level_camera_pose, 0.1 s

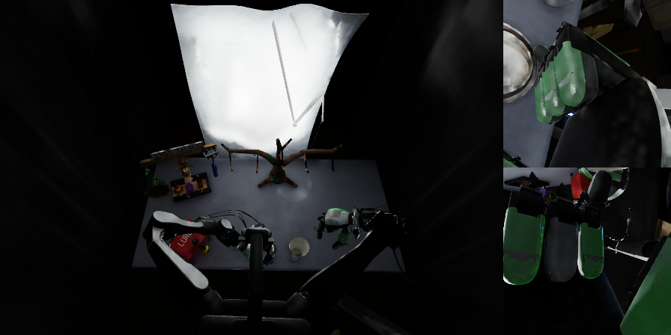R 304 1134 400, -53 48 -70, 76 -8 -64, 51, tips 37 111 70, 42 35 76, 23 75 5, 37 73 -8, 46 76 -27. L 64 1266 417, 39 86 32, 61 2 -79, 70, tips 16 -120 84, 20 -25 87, 17 -74 18, 35 -74 8, 51 -73 -3. Camera 1291, 0 83 56, 100 0 0
R576784350447548430576492436051t500500500i500500500m500500500r500500500l500500500 L516816354539586532561502421070t500500500i500500500m500500500r500500500l500500500

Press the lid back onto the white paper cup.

R576784350447548430576492436056i500501500 L516818354539586532561502421076
